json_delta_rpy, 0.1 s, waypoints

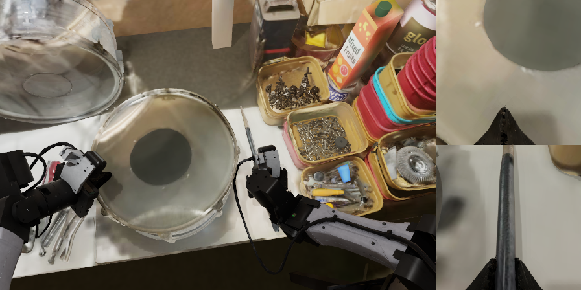R 363 -90 30, 79 4 -61, 6 -100 2, 15. L 348 278 154, 45 -56 -69, -78 -63 1, 0. Camera 149 53 750, 37 -5 -93, -14 -99 0

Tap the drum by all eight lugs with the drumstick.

{"right": {"position": {"x": 4.7, "y": 4.2, "z": 97.2}, "rotation": {"roll": 0.6, "pitch": -0.5, "yaw": 0.2}, "grip": 0.00}, "left": {"position": {"x": -1.9, "y": 1.9, "z": -6.0}, "rotation": {"roll": 1.5, "pitch": 1.2, "yaw": 0.8}}}
